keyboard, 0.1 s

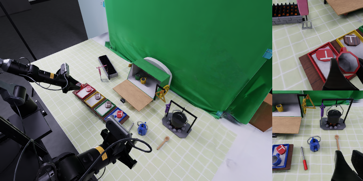R -13 481 200, 59 56 58, 70 -1 -71, 20. L -327 595 558, 71 65 26, 34 0 -94, 32. Camera 698, 0 75 66, 100 0 0

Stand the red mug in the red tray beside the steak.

L> a1 s1 x11
